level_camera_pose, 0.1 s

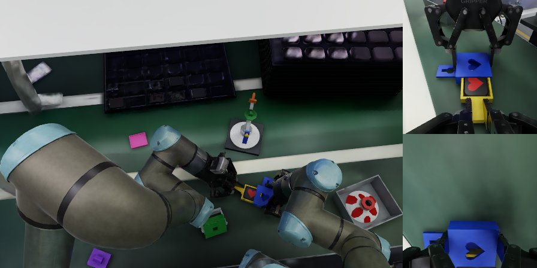R 203 1006 264, -23 97 8, -32 0 -95, 63. L 112 1002 293, 70 67 -25, -33 0 -94, 18. Camera 1024, 0 90 43, 100 0 0
R551751316477597508468500405063 L528751323570567475467500406018

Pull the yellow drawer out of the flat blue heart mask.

R551751316477597508468500405053 L526750324570567475466500406010
